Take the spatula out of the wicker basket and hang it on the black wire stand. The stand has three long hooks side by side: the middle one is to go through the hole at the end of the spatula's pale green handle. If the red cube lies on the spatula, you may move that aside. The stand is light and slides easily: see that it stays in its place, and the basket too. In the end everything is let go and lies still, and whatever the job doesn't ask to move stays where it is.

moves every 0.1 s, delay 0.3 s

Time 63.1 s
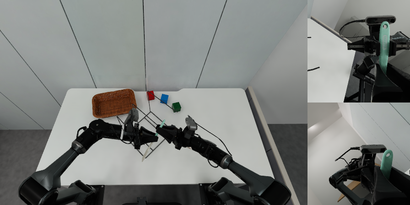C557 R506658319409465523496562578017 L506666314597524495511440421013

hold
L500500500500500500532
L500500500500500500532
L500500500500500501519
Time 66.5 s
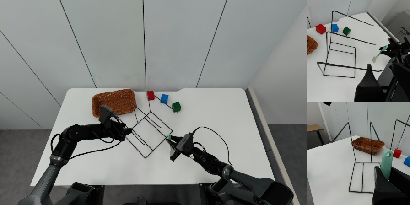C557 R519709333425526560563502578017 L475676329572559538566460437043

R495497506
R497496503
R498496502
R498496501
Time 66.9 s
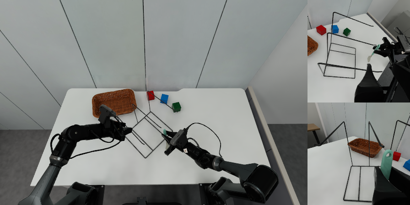C557 R516710336425526562564501577017 L475676329572559538566460437043

R498495501
R498496501
R499498501
hold
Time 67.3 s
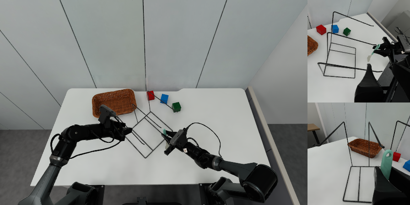C557 R515710336425525562564501577017 L475677329572559538566460437043

hold
hold
R499500501499499501500
R498499502
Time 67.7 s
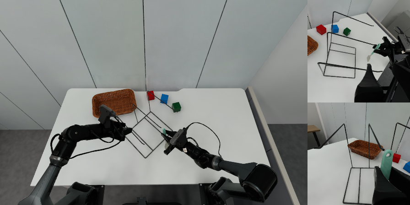C557 R515709337425524562564501577017 L475677329572559538566460437043

R497499501499497501500
R497498502499497501500
R497499502499497501500
R497499502499497501500
R497500503
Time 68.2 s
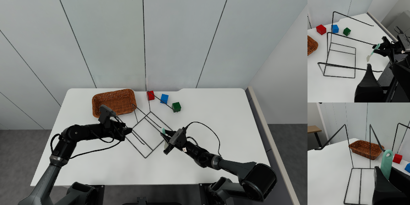C557 R514709337423524560562502579017 L475677329572559538566460437043

R496501504
R497501503
R499501502
hold
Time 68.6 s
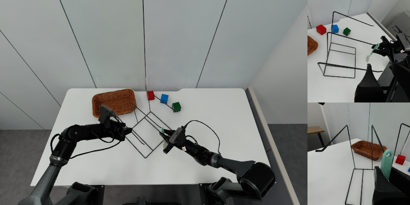C557 R513709338422523558560503580017 L475677329572559538566460437043

hold
hold
R500500500498501503500
R501500500495501505500
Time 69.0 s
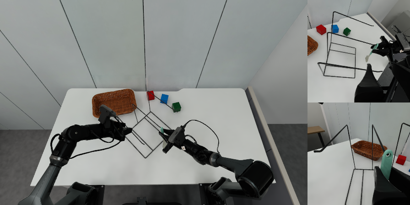C557 R512709338422523558560503580017 L475677329572559538566460437043

R499501502496501503500
R499503504498500500500
R499503503
R500502502
hold
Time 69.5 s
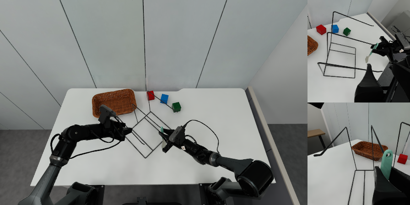C557 R512709339421523557560508580017 L475677329572559538566460437043

hold
hold
R501502500
hold
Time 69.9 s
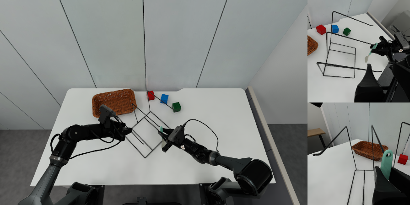C557 R512709339421523557560507580017 L475677329572559538566460437043

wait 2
R500502500
R500503500500500499500
R500502500
hold
R499502501501500498500
R498502503502500497500
R498502502502499498500
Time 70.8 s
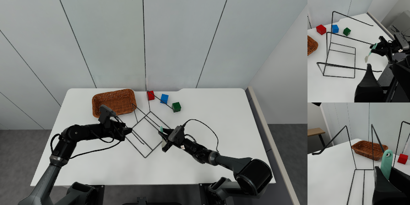C557 R512710339421523557560507580017 L475677329572559538566460437043

hold
hold
hold
R499501501
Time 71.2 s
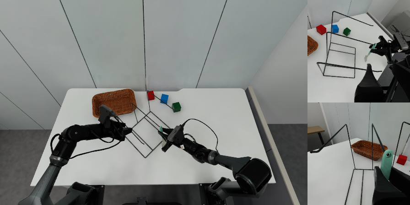C557 R511710340421524557560504580017 L475677329572559538566460437043

R499501501
R498501502
R497502503
R495502504501501501500
R495502504502501502500
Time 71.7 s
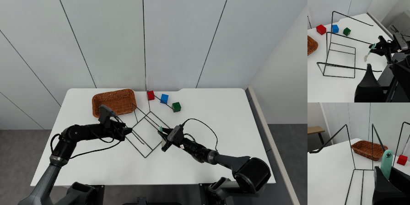C557 R511710340421524557559504580017 L475677329572559538566460437043

R495502504503501503500
R495501504504501504500
R495501504504501505500
R495500503504501505500
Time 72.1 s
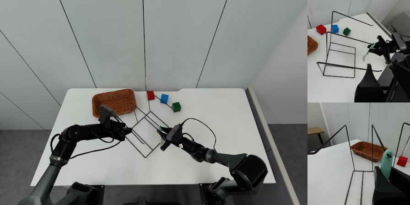C557 R509711342421520558560503580017 L475677329572559538566460437043

R496500503503500505500
R496500502503500504500
R497500501502500503500
hold
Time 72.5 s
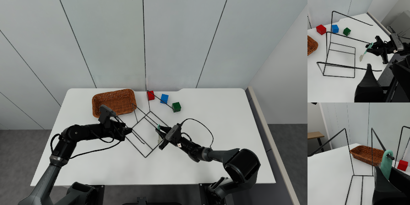C557 R508711344421514559560503580017 L475677329572559538566460437043

hold
hold
hold
R500500499500500500534
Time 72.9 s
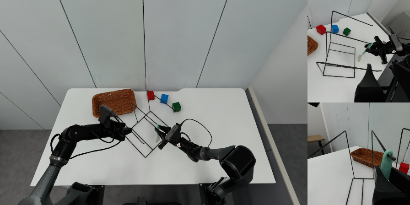C557 R507711344420511559560503580017 L475677329572559538566460437043

R500500499500500500534
R500500499500500500520
hold
hold
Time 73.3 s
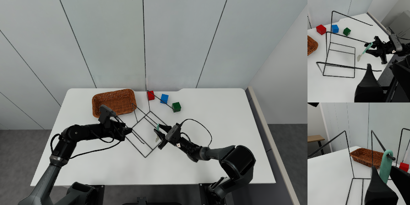C557 R507711344420511560560503580048 L475677329572559538566460437043

hold
hold
hold
hold
